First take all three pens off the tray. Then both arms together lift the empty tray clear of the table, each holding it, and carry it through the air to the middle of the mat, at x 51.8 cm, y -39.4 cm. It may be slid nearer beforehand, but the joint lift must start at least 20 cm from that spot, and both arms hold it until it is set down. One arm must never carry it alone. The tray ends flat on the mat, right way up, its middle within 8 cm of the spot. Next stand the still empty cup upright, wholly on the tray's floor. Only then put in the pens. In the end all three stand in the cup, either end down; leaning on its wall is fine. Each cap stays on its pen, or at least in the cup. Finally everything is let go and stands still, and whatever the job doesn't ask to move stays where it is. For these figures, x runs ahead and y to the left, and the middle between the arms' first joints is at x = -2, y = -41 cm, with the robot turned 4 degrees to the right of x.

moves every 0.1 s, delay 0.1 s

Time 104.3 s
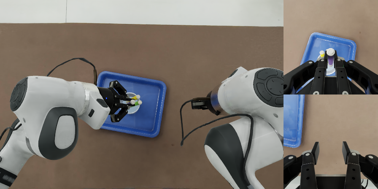C582 R558663264501600500600499507046e602582154 L495660266562579505507500400015e411584155

L499497498
L499498498
L499500497
L499501497
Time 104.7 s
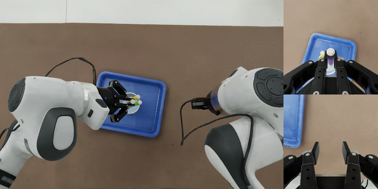C582 R558663264501600500600499507046e602582154 L495659267562578505507501400015e411584154

L499501497
L499501498
L499501498
L499501498
L499501498
L499501498
L499501498
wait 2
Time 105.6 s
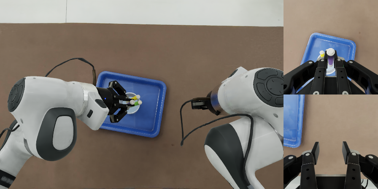C582 R558663264501600500600499507046e602582154 L495660266562578504507500400015e411584154

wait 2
L501508500
L502516501
L502525499
L503532499
L504538499
L505541500
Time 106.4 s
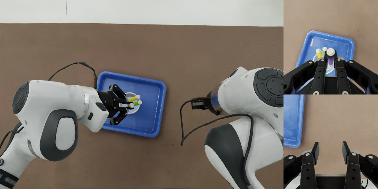C582 R558663264501600500600499507046e602582154 L494667263562578503506499400015e411584154

L505542502
L506542505
L506538507
L507535508
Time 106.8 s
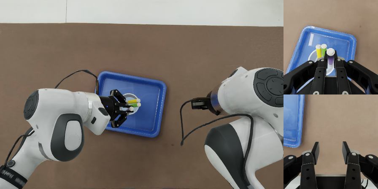C582 R558663264501600500600499507046e602582154 L493678262562579504506500400015e412584156

L507529508
L508524508
L507517508
L507511508
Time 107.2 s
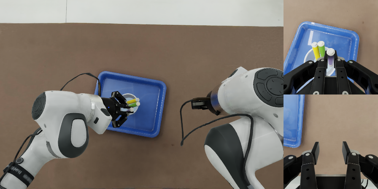C582 R558663264501600500600499507046e602582154 L493684261562579503506499400015e413585159

L507507509501499500521
L507505508501499500521
L507505508501499500521
L507504508501499500512
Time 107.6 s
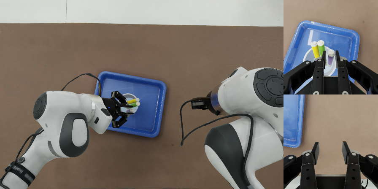C582 R558663264501600500600499507046e602582154 L493685261562579503506499400036e413585159

L502496508
L497488508
L484471507
L472455506
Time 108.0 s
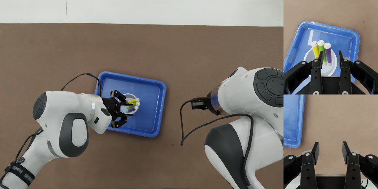C582 R558663264501600500600499507046e602582154 L492683262562578504507500400036e412584157

L456449503
L444450500
L437461498
L434473497501500504500
